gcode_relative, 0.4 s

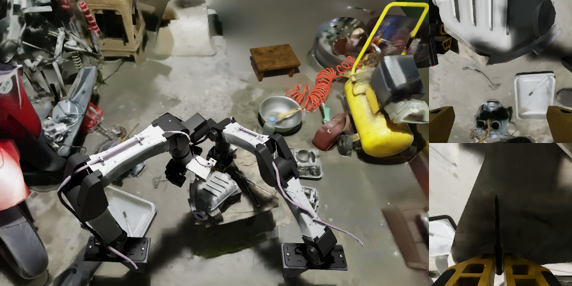R 335 -2 16, -16 8 -98, -50 -86 1, 5. L 222 103 209, 5 -9 -99, -91 42 -9, 78. Camera -194 12 985, 56 0 -83, 3 -100 2

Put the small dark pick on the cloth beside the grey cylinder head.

T1 G91 G1 X0.2 Y0.1 Z0.3 A0.6 B-0.1 C0.0 S17.4
T2 G91 G1 X0.0 Y0.0 Z0.0 A0.0 B0.0 C0.0 S78.5
